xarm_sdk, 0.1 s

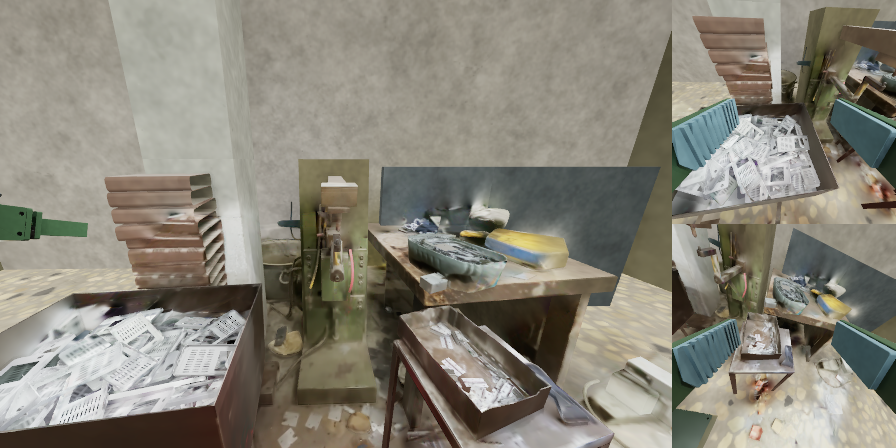R 319 -474 1166, 93 -2 -38, 10 -94 31, 86. L 477 478 1178, 93 0 -36, 2 -100 3, 86. Base. Head 0 15. Camera 118 0 1289, 96 1 -26, 1 -100 0
right.set_servo_cartesian([319.1, -473.5, 1165.9, 140.3, -60.6, 42.2])
right.set_gripper_position(848)
left.set_servo_cartesian([477.1, 477.7, 1178.2, 175.6, -69.1, 5.0])
left.set_gripper_position(847)
base.move(0.0, 0.0, 0.0)
head.move(0.0, 15.2)

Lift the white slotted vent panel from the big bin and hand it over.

right.set_servo_cartesian([319.1, -473.6, 1165.8, 140.4, -60.5, 42.1])
left.set_servo_cartesian([477.1, 477.7, 1178.1, 175.8, -68.9, 4.8])
base.move(10.4, -0.1, 0.0)
